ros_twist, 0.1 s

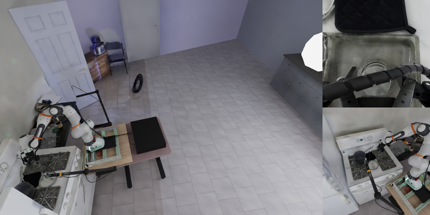R 575 149 39, 4 42 -91, 99 -11 0, 75. Camera -526 1364 1767, -19 -69 -70, -96 26 0

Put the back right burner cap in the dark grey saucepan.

twist: {linear: {x: 0.002, y: -0.016, z: -0.049}, angular: {x: 0.00, y: 0.00, z: 0.00}}
gripper: {position: 0.074}
